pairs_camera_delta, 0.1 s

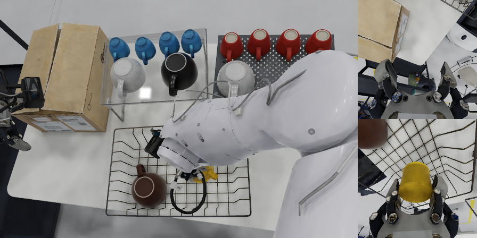R 50 125 808, 13 34 93, 52 -82 23, 73. L -381 23 748, 26 32 91, 35 84 -40, 106. Camera 887, -18 -37 -91

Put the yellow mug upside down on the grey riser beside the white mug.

R: position x=+0 y=-4 z=-5 rotation rx=+0.1 ry=+0.3 rz=+0.2 grip=-19 | L: position x=+0 y=+0 z=+0 rotation rx=+0.0 ry=+0.0 rz=+0.1 grip=+1
